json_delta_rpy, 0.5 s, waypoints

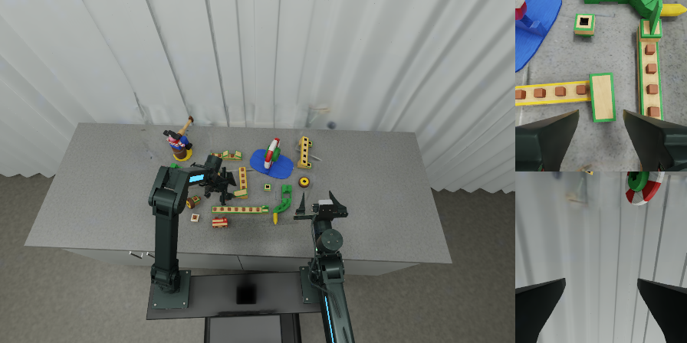R 245 -253 305, 100 1 -4, -1 100 -2, 86. L 377 49 60, 4 -50 -87, -100 1 -5, 52. Camera -93 -45 1137, 46 -1 -89, -3 -100 -1

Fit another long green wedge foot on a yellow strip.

{"left": {"position": {"x": 26.6, "y": 44.4, "z": 23.3}, "rotation": {"roll": 20.8, "pitch": -19.3, "yaw": -54.2}, "grip": 0.84}}
